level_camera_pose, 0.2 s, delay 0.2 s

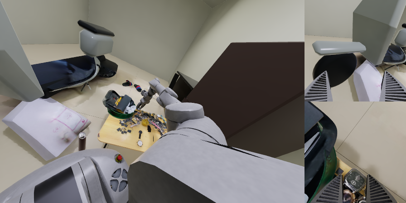R 127 616 764, -12 98 16, 80 0 60, 51. L -422 419 2, -67 34 66, 58 -32 75, 119. Base. Head -52 45. Camera 653, 24 51 82, 90 -43 0
R532654441488598516580500560051 L394605251433534566558468575119 B500500500 E500500

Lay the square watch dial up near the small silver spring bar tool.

R532649441488598516580500560048
